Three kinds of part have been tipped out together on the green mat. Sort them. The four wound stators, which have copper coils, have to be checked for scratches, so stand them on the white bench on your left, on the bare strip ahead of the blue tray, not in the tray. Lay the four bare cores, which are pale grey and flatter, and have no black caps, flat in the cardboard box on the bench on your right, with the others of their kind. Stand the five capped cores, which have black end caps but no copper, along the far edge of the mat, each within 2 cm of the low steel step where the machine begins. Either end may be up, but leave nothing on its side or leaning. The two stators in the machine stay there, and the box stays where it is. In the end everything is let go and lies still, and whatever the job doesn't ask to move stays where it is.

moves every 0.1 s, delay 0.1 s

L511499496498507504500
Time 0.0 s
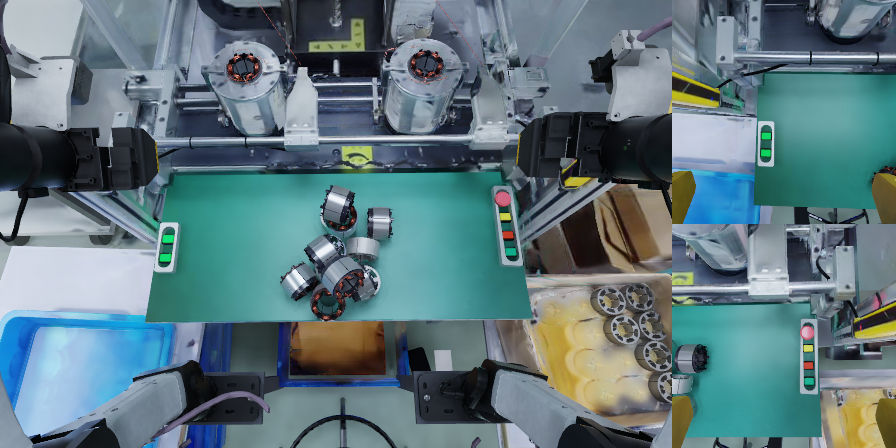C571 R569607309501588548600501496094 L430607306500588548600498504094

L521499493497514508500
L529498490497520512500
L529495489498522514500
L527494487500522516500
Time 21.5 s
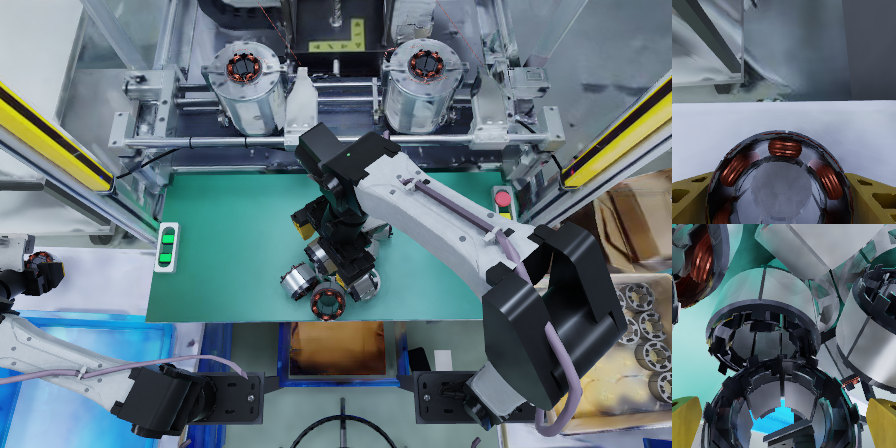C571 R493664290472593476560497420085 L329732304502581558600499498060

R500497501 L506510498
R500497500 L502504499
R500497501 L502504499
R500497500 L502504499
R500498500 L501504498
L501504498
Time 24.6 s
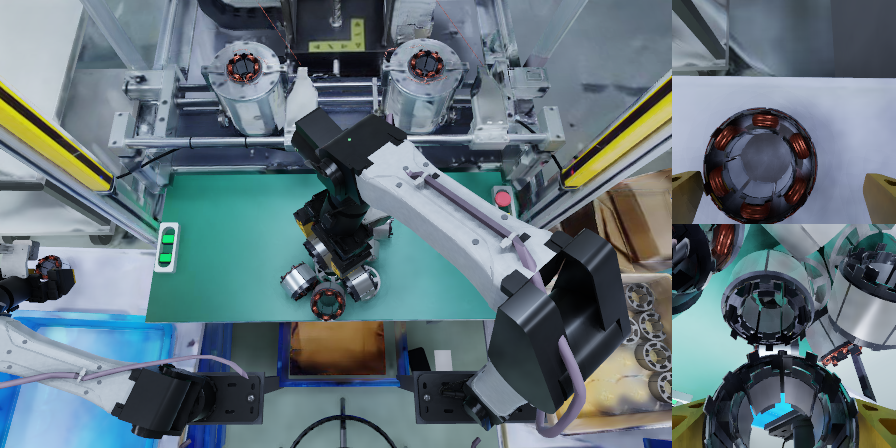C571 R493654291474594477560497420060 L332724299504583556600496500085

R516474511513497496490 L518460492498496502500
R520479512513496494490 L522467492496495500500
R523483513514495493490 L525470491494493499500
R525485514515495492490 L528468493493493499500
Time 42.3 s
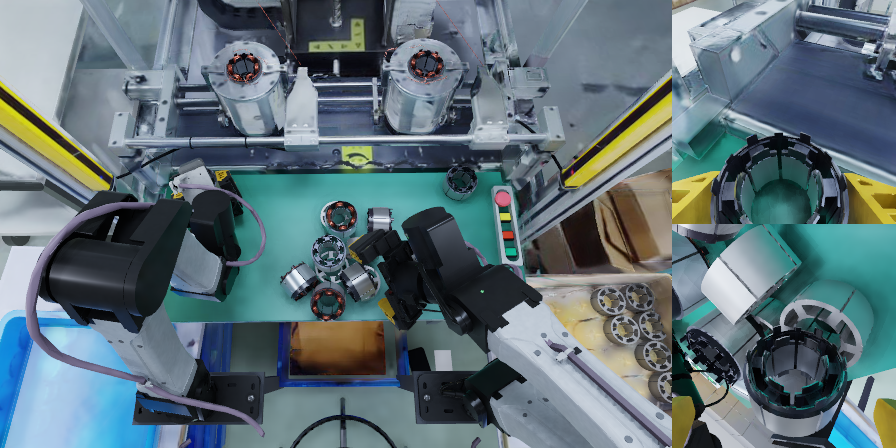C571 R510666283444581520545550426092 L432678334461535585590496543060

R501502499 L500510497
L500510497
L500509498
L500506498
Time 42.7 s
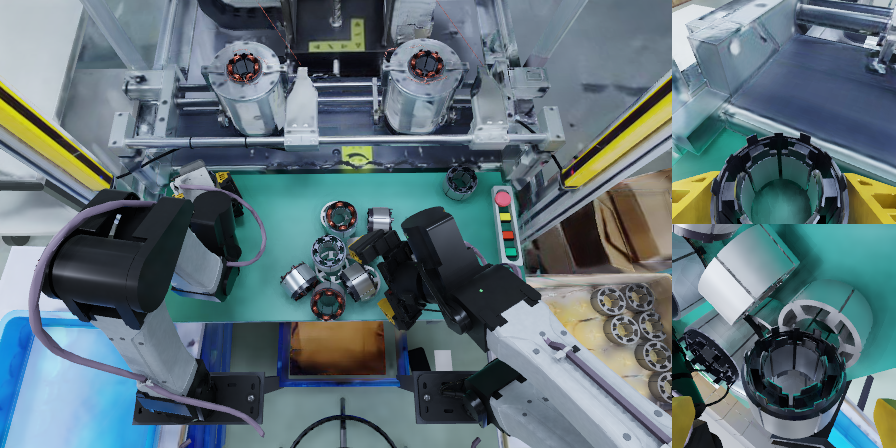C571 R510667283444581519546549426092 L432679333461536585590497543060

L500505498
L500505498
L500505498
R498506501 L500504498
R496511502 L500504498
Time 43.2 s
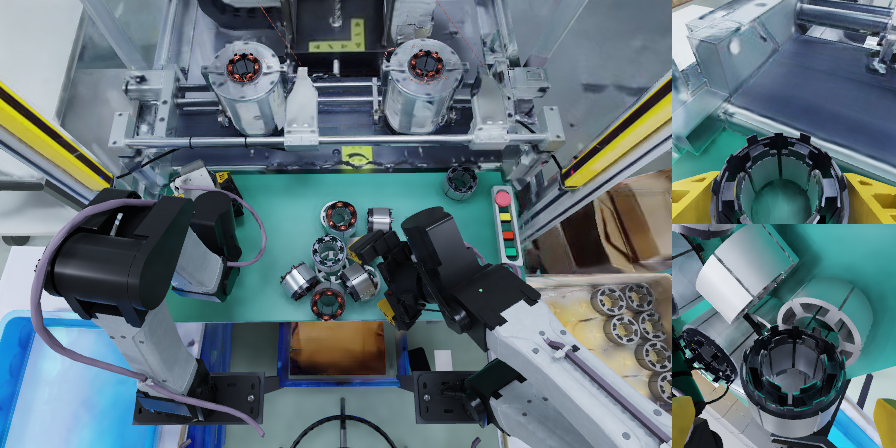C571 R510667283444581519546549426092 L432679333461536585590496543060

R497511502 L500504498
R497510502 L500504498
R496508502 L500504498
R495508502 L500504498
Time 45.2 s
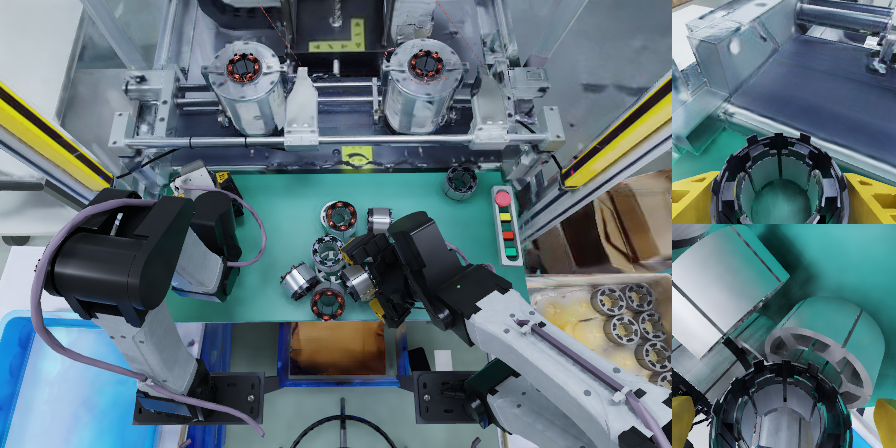C571 R507674284444581519546549426092 L432679333461536585590496543060

R499499499500499500460 L500504498499500500514
R499498501500500501460 L500504498498500500513
R500500499499500500460
R500500499499500500460 L501496500
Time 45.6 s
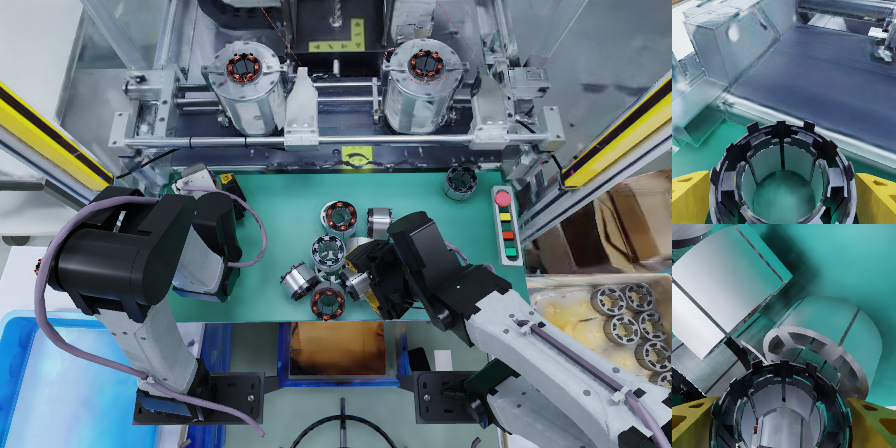C571 R507674284444580519545549426060 L432681333461539583590498543073

R501500499499500500460 L501494501
L502486500503500499500
L503477499505500499500
L505468497506500499500
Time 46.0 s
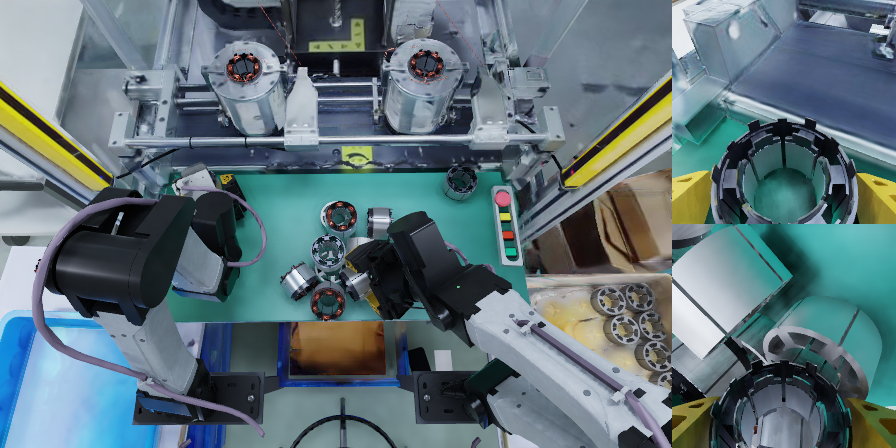C571 R507674284444580519545549426060 L432679333461537584590497543073

L505467493504500499500
L505471486
L506473483501499499500
L504482476498498498500
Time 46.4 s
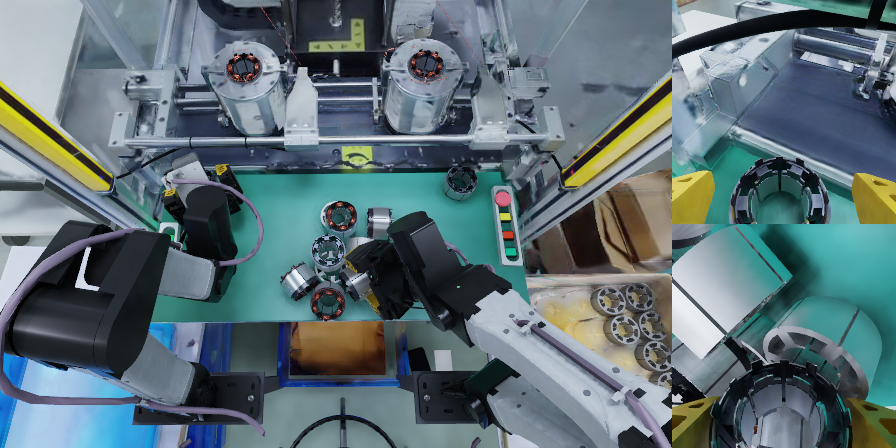C571 R507674284444581519545549426060 L433670332462536585590495543073

L503487473497497498500
R497486504503499501490 L501491471497497497500
R495472508505499503490 L500494470496496497500
R493459509506499503490 L498497472496496497500
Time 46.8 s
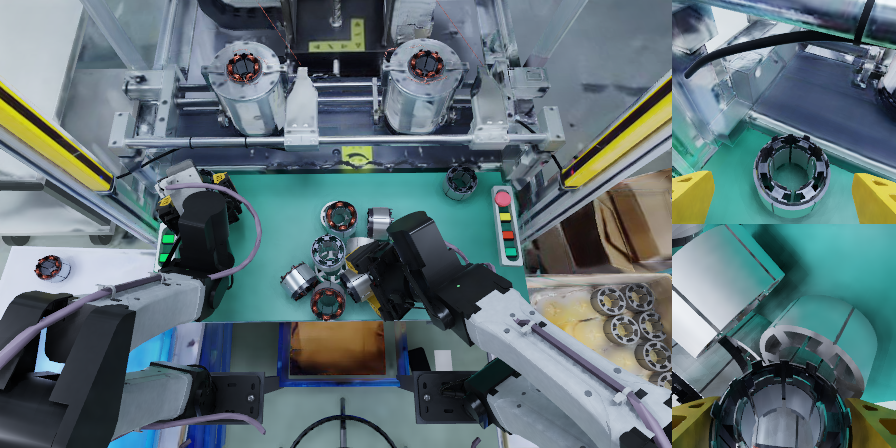C571 R508674283445582517546546424060 L434666324462542582590495544073

R489445514509499504490 L496498475496496497500
R487444519512499505490 L496500481497497498500
R479446521515496499490 L494501480496497498500
R474450519515494492490 L492503477494497497500
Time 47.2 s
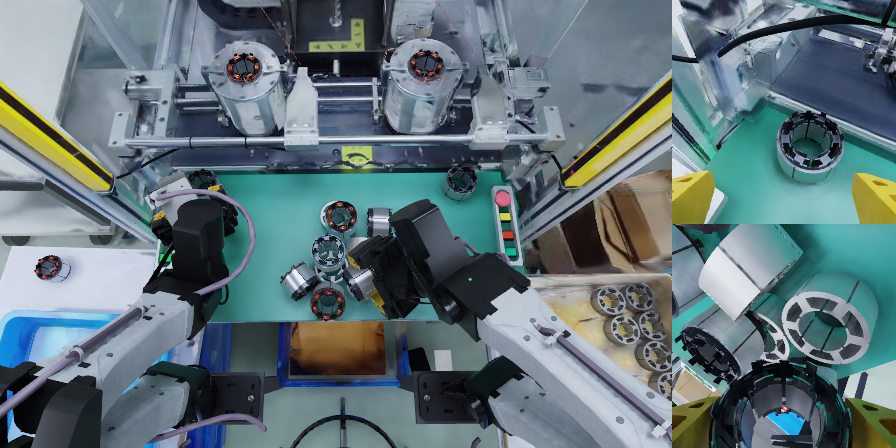C571 R508663283448584517549545425060 L433664316461549578588495547073

R470455523516493486490 L489501475493497496500
R471462528517495484490 L486499476493497496500
R474471530518496481490 L483498478493497495500
R475476531519497480490 L482496481493498495500
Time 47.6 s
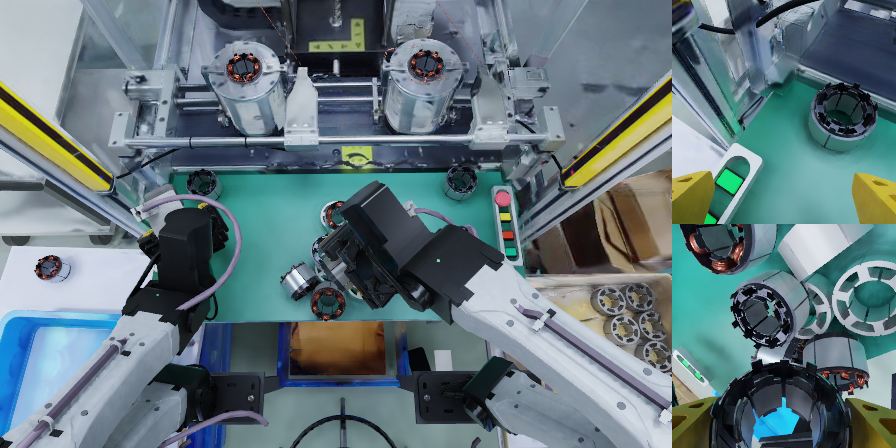C571 R500655286461590518563540434060 L429665308460557571586498551073

R475480534520497480490 L482491485494499494500
R474482536521497481490 L482487489495501495500
R472485539522497481490 L483484492496502495500
R470486541523497481490 L483485492495503496500
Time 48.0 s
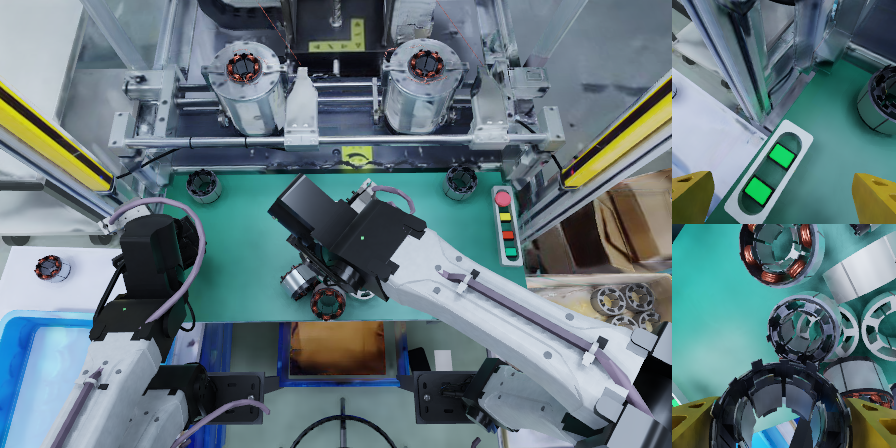C571 R493654292483595526576530442060 L421664300459566563582497557073

R469488543524498481490 L483485492495503496500
R469489544524498481490 L482485492495503496500
R470491544525499481490 L482484492495504496500
R471492544526499482490 L482484492495504496500
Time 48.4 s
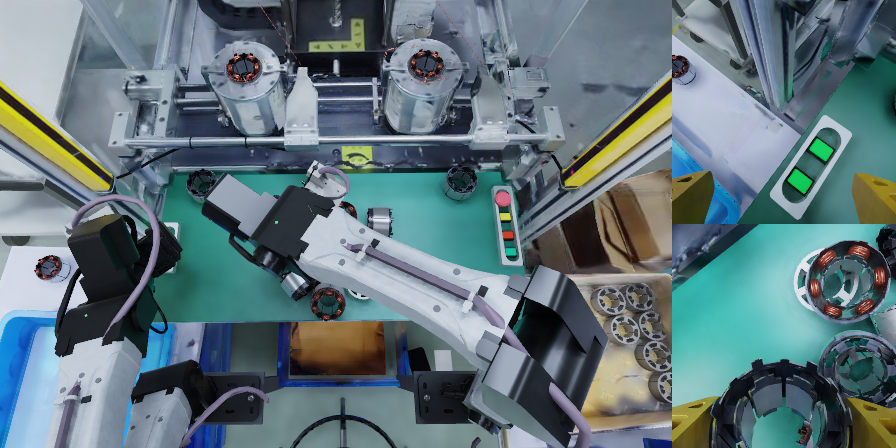C571 R482657303505591542585518451060 L412661293461575554579496562073

R474494542527499482490 L482485492495504497500
R477494540527499481490 L482487492494504497500
R483496537528500481490 L481487492494504496500
R488497535529500482490 L481488491494504496500
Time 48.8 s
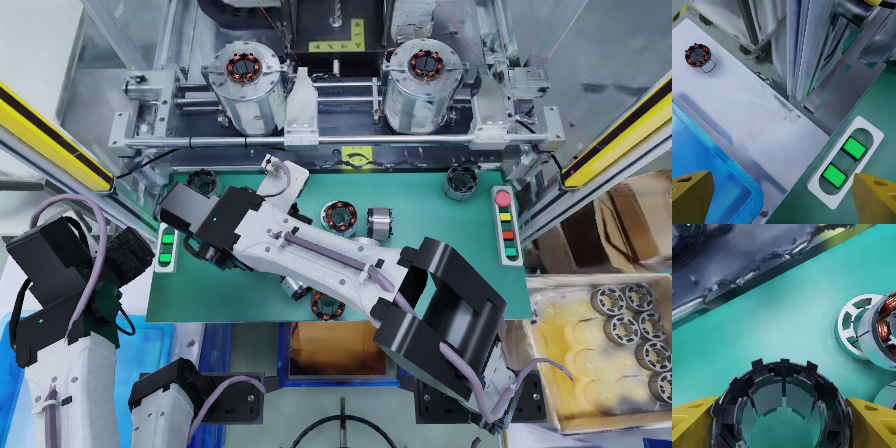C571 R476662312520581556589509455060 L406657289463579549577497564073

R496499532530500483490 L480487491495504496500
R500499530531501484490 L481488490495504497500
R507500525531501484490 L481487492495504497500
R513504520528501483490 L483489493496504497500
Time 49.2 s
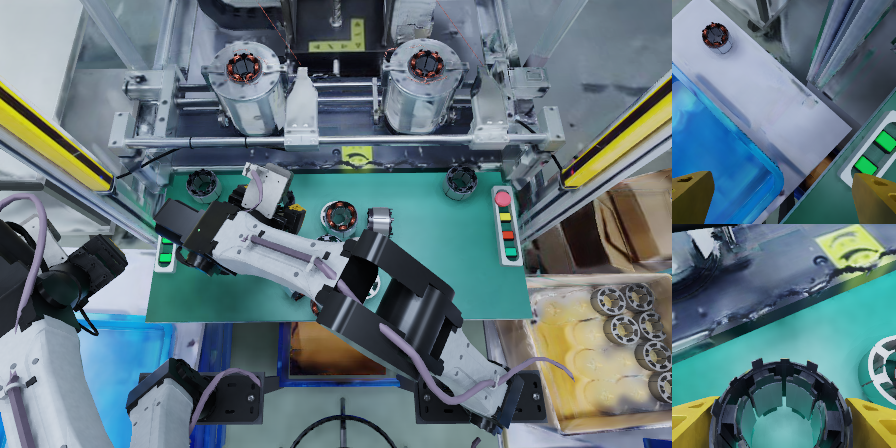C571 R474668320531563571590505457060 L399655283467585540574497567073

R515504514524501484490 L485490495497504498500
R512501513519501487490 L488491496497504499500
R507496514515501491490 L491493498498504499500
R505493514512501493490 L492494499498503500500
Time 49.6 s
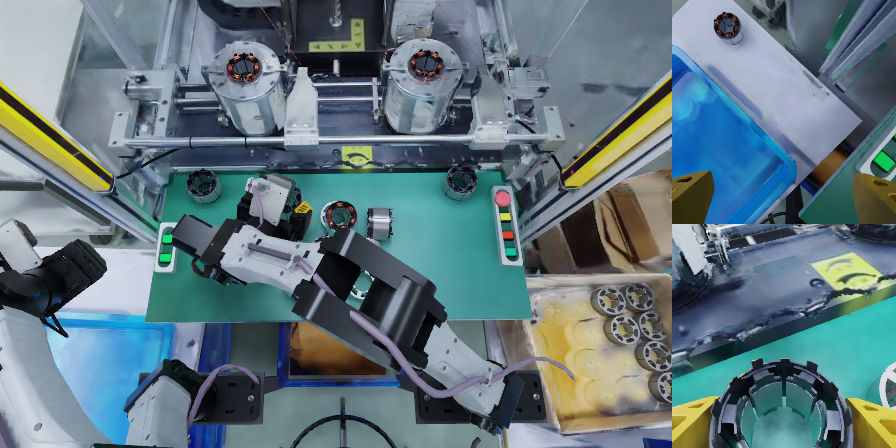C571 R477674324536548580590502457060 L394653280470588536574497568073

R505493512510501494490 L494495499499503500500
R506495511509501495490 L494495499499503499500
R507497512509502495490 L494495499
R508498512508502495490 L494495500499502499500
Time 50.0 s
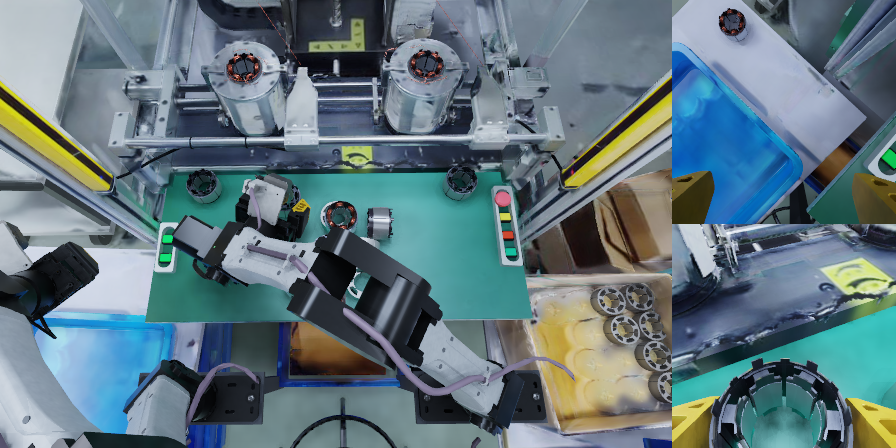C571 R476675326536545582591503459060 L392652278471589534574498568073

R508498512508502495490 L494495500
R508494510508502496490 L495496501
R508491508508502496490 L497496502
R507490507508503496490 L499497502
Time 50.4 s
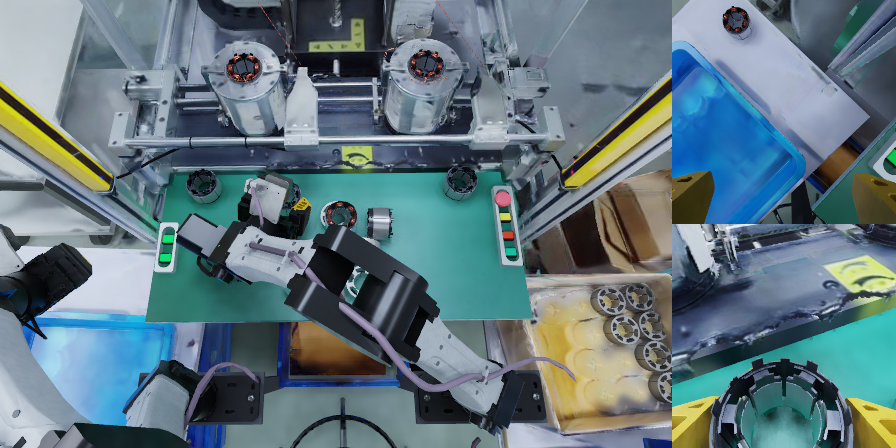C571 R476677327536544582591502459060 L391652277472590533573498568073

R507489507508503496490 L499497502
R506489507508503497490 L499497502
R505488508508503498490 L499497502
R504488507508502498490 L499498502
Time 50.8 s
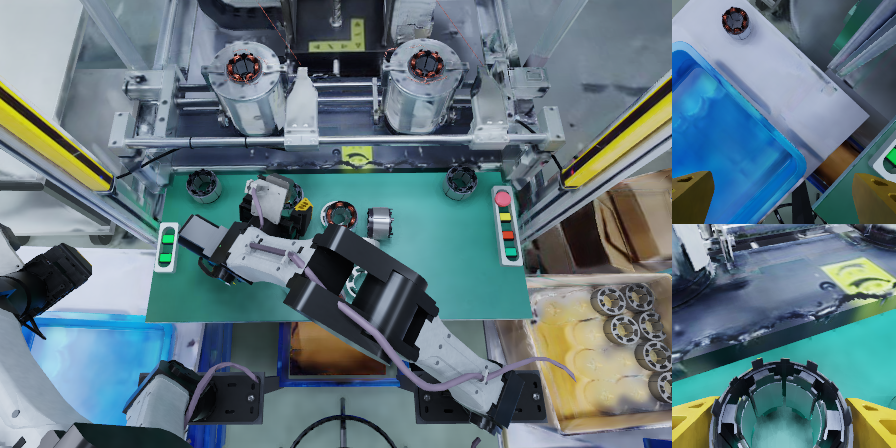C571 R477677327537543583591500459060 L391651277472590534574498567073

R503491505506502499490 L499499502
R502494503504501499490
R501497501
hold
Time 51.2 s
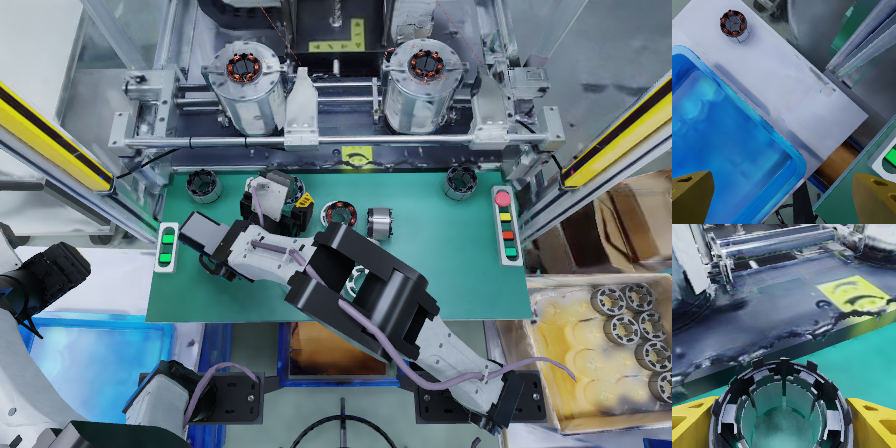C571 R478675329539537584590502457060 L390651278473590534575498566073

hold
hold
hold
R500504504
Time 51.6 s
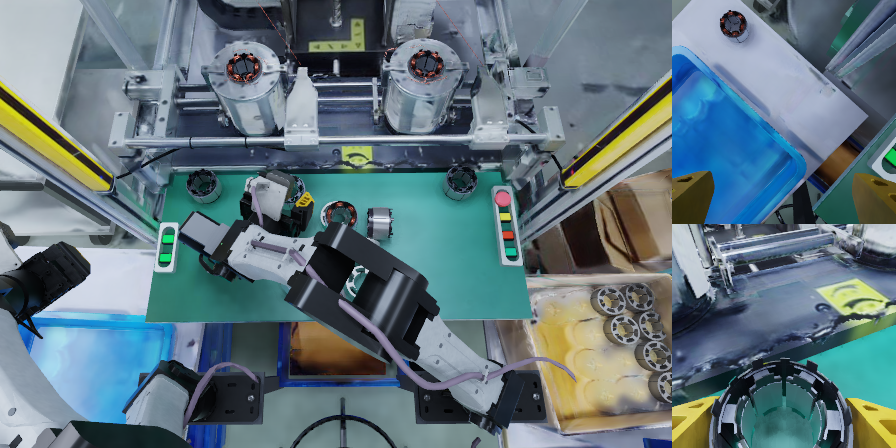C571 R478674329539537585590502457060 L390651278473590534575498566073

R500506509
R501509511498500499490
R502511510497500498490
R500509508497499499490
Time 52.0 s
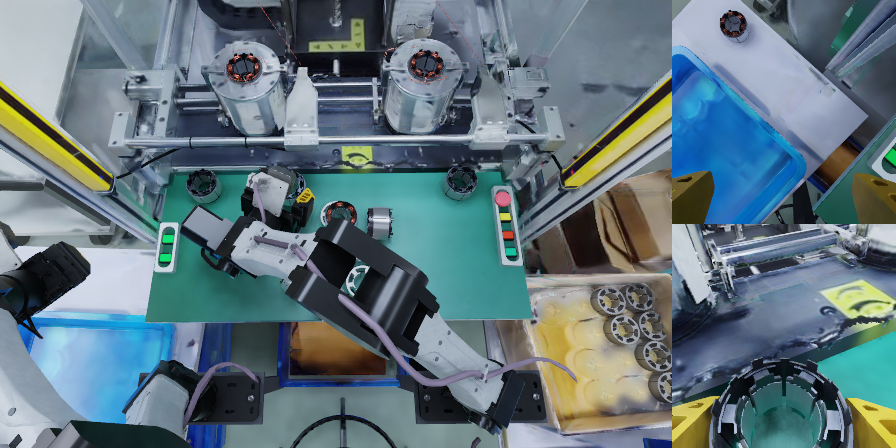C571 R479676332539536585590503457060 L390651278473590534575498566073

R496506507497499501490
R495506506497498501490
R495506505498499501490
R495507504
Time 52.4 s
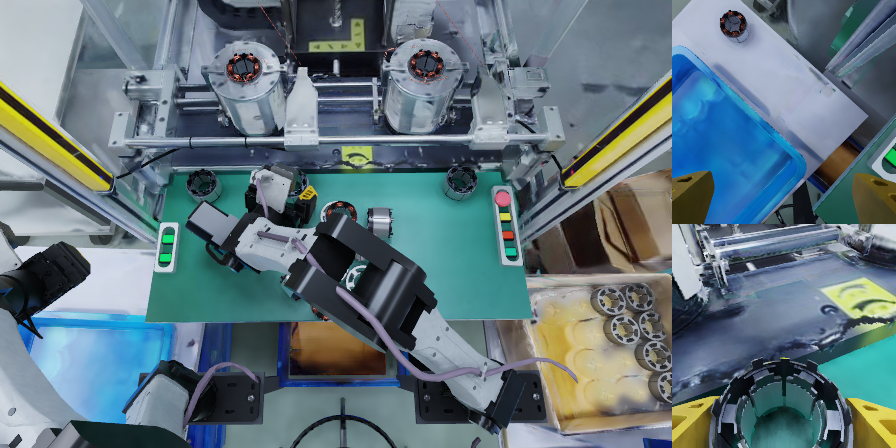C571 R480678334540536584590501457060 L390651278473590534575498566073

R495508502
R493505502498499503490
R493502502499499503490
R493502502499499503490
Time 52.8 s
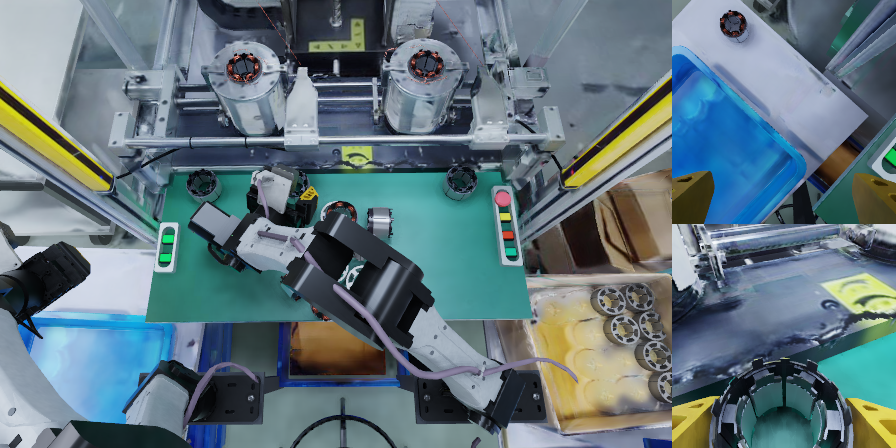C571 R480680334541536584590500457060 L390651278473590534575498566073

R493502502499499503490
R493502502498499503490
R493502502498499503490
R494502501499499503490
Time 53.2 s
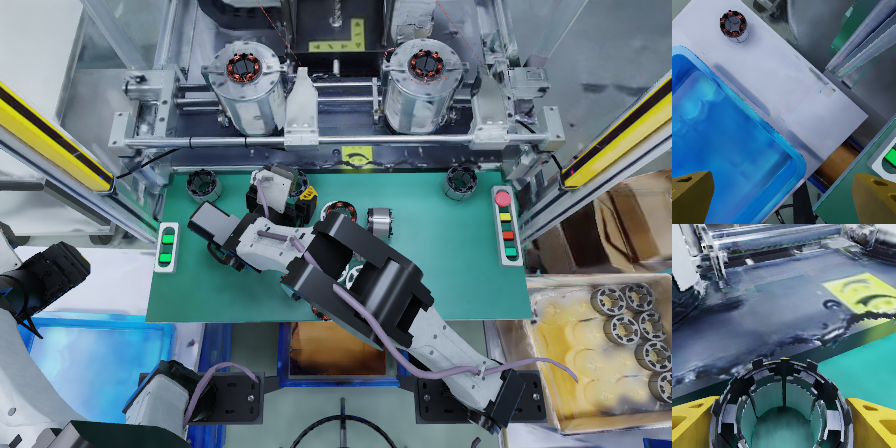C571 R479680335540537584590500457060 L390651278473590534575498566073

R497502500
R498502500
R498502500
R498502500
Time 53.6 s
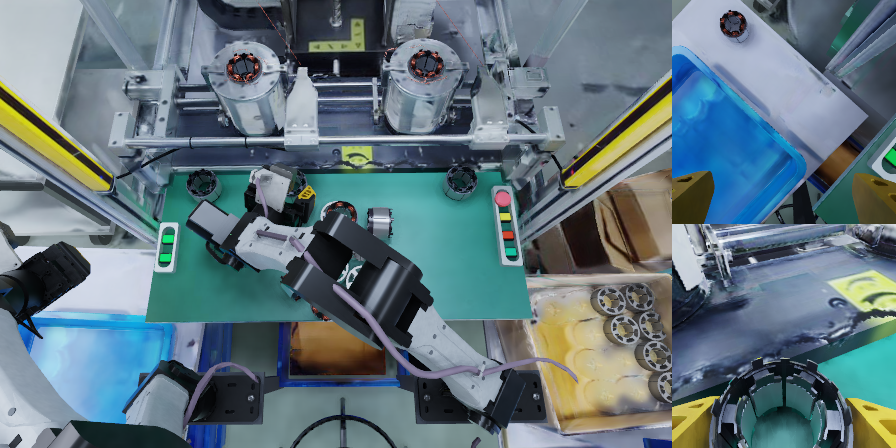C571 R479680335539537584590501457060 L390651278473590534575498566073

R499502500
R499501500
R499502500
hold
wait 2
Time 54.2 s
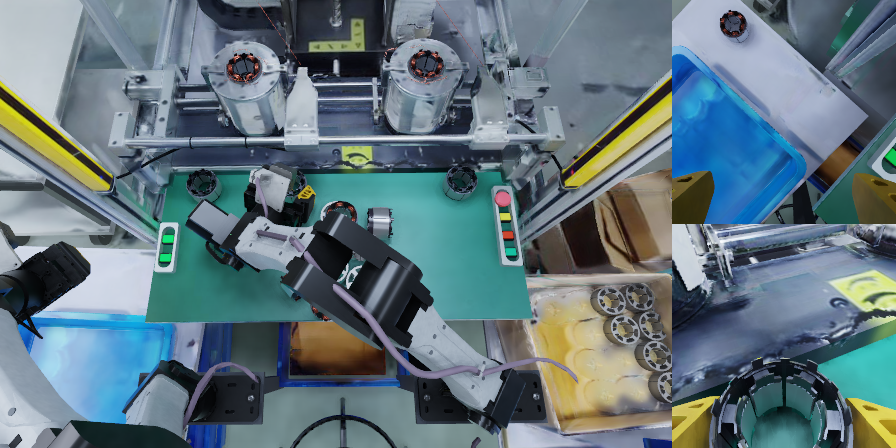C571 R478680335539537584590502457060 L390651278473590534575498566073

hold
R500501499499500500514 L500500500500500500511
R500501499499500500514 L500500500500500500511
R499501499499500500513 L500500500500500500505
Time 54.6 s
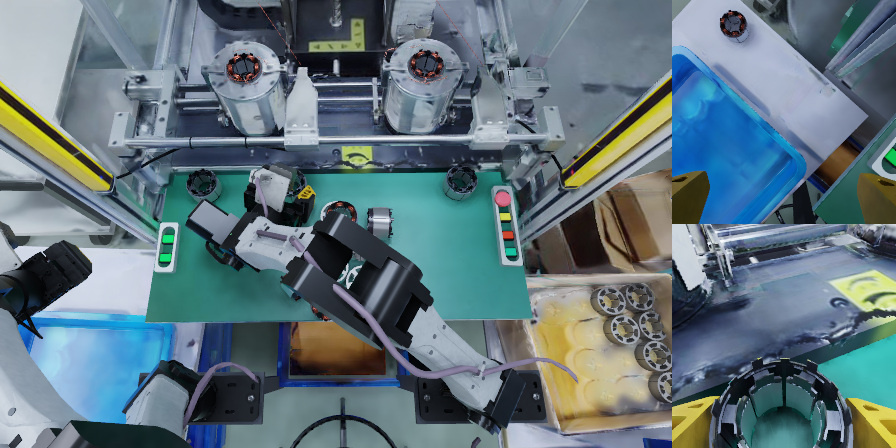C571 R478680335538538584590502457073 L390651278473590534575498566083

hold
R502501499
R503501499
R495494491502500501500
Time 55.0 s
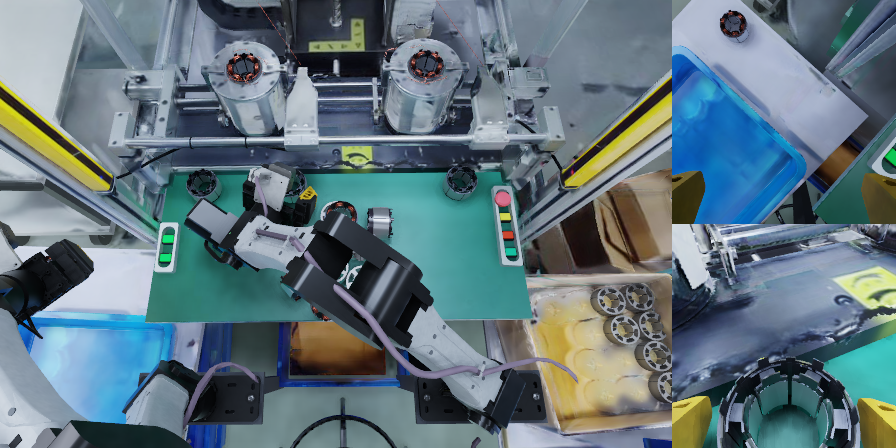C571 R478680335538539584590503457074 L390651278473590534575498566083

R487488483503500503500
R484479476503500505500
R479472470503499506500
R486462473501499508500
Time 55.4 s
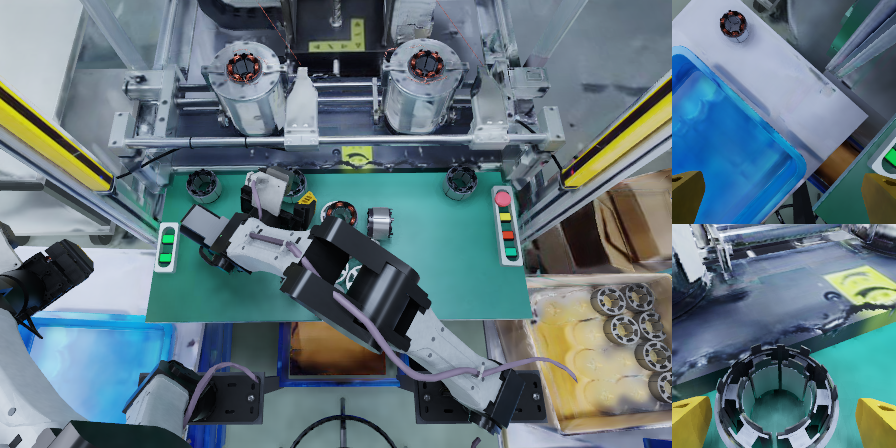C571 R477678330540540582590498457074 L390651278473590534575498566083

R493452481500500511500
R504444488497500512500 L512500502500501499500
R511439490496499513500 L524499504501502499500
R512451491495499510500 L525499503
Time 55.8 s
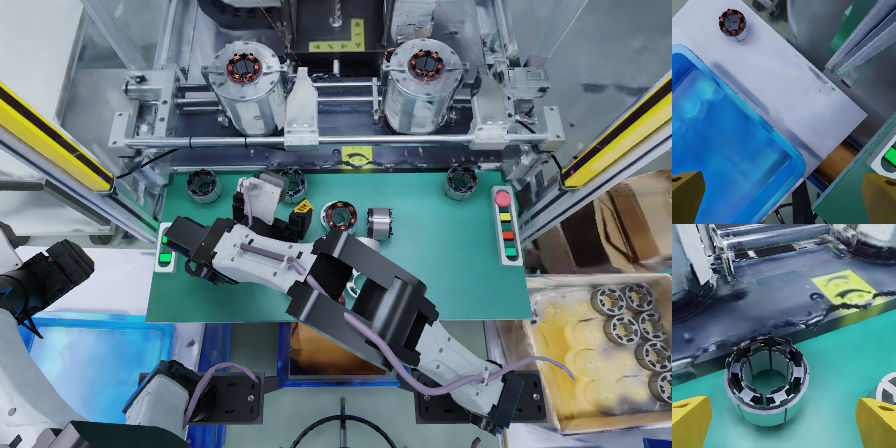C571 R476666324537546581590503457074 L393650279474590535576497565083

R522466488493497504500 L531500502501501498500
R531478487490497501500 L539507500499501496500
R540482487489497500500 L544509500499502495500
R542478489490497502500 L544508500500501496500
